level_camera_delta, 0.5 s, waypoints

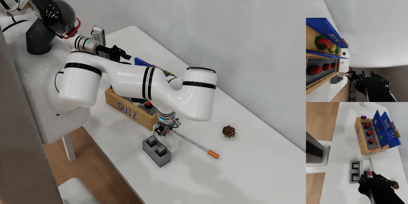R 47 916 800, 4 93 37, 77 -26 59, 25. L -96 779 1021, 87 0 -49, 0 -100 0, 29. Camera 1032, 0 70 72, 100 0 0

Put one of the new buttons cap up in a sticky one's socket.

R505499506496500501501 L500500500500500500501
